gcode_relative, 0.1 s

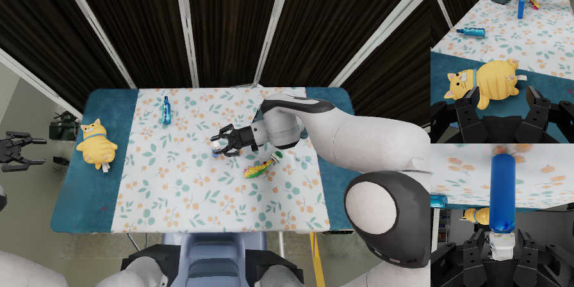R 495 7 112, -22 93 -31, -97 -23 -2, 47. L 411 624 192, 24 -75 -62, -95 -30 -1, 65. Camera 217 -5 854, 36 2 -93, 5 -100 0

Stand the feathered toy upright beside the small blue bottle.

T1 G91 G1 X1.3 Y-3.6 Z1.6 A-0.1 B-0.1 C-0.1 S62.2
T2 G91 G1 X0.0 Y0.0 Z0.0 A0.0 B0.0 C0.0 S65.1
